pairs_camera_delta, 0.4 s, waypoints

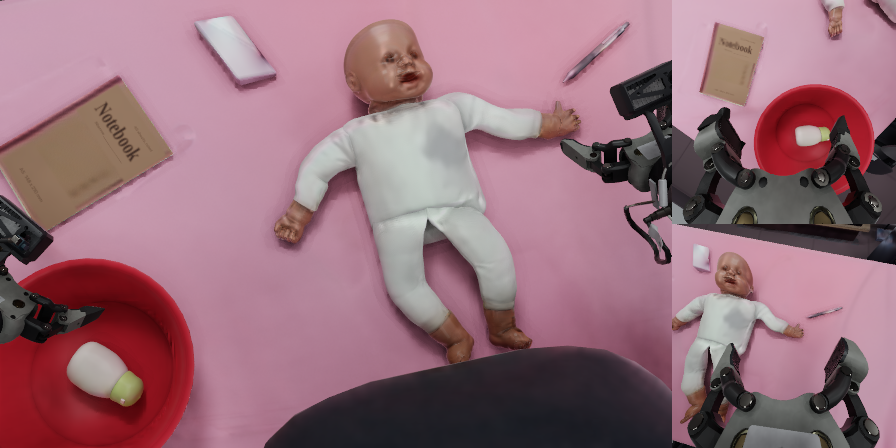R 326 -124 880, -34 -58 74, 90 -42 8, 121. L -325 61 859, 36 -30 88, 80 59 -13, 121. Camera 1038, 0 -24 -97

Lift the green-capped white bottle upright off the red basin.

L: position x=+21 y=+56 z=+26 rotation rx=-9.1 ry=-4.4 rz=+24.2
